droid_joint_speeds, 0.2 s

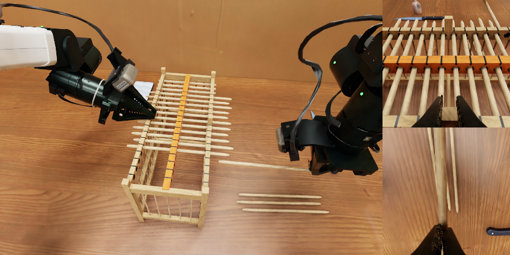R joints -1 84 73 -78 0 -90, 248 -260 170, 1 0 -100, 100 -3 1, 5. L joints -3 110 83 -62 66 89, 351 80 187, -4 -91 -42, -100 4 0, 12. Camera 23 -31 523, 66 3 -75, 7 -100 2

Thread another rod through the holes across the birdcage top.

[0.11, -0.01, -0.01, 0.02, 0.01, 0.15, 1.00, 0.00, 0.00, 0.00, 0.00, 0.00, 0.00, 1.00]
